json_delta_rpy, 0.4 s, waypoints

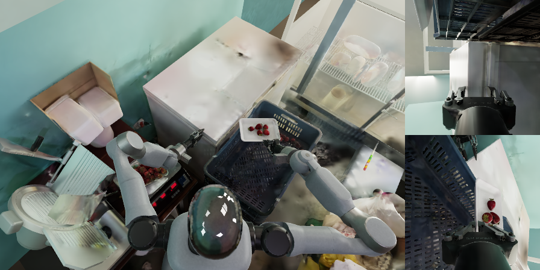R 517 -292 312, 70 34 -63, 66 2 75, 6. L 640 33 170, 75 -60 -28, -23 16 -96, 52. Camera -130 39 1449, 51 0 -86, 3 -100 2

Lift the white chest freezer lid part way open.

{"right": {"position": {"x": -0.1, "y": 0.2, "z": 0.1}, "grip": 0.03}, "left": {"position": {"x": 13.9, "y": -4.4, "z": 52.3}, "rotation": {"roll": -4.4, "pitch": 2.4, "yaw": -0.2}, "grip": 0.40}}
